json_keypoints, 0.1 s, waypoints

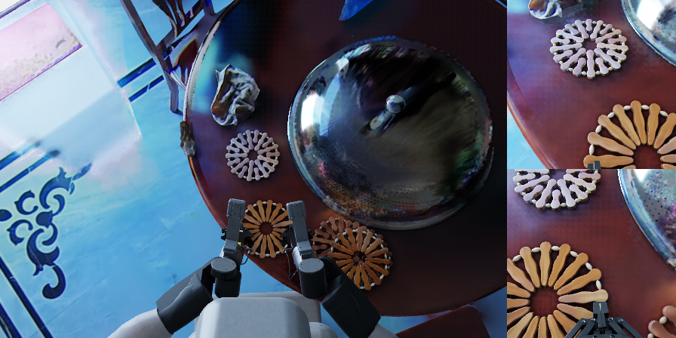R 356 -106 24, 63 8 -77, 12 -99 -1, 0. L 362 45 24, 63 -13 -77, -19 -98 0, 0. Camera 78 7 1272, 35 -1 -94, -4 -100 -1
{"right": {"points": [279.9, -116.1, 116.9, 354.5, -96.3, 24.5, 356.9, -116.1, 24.4]}, "left": {"points": [286.5, 60.0, 116.0, 359.8, 35.0, 23.8, 363.7, 54.7, 23.8]}}

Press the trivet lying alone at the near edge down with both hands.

{"right": {"points": [282.8, -113.8, 108.7, 355.9, -88.5, 16.4, 360.0, -108.1, 16.5]}, "left": {"points": [289.5, 57.6, 110.0, 360.6, 26.7, 17.8, 366.3, 46.8, 17.8]}}
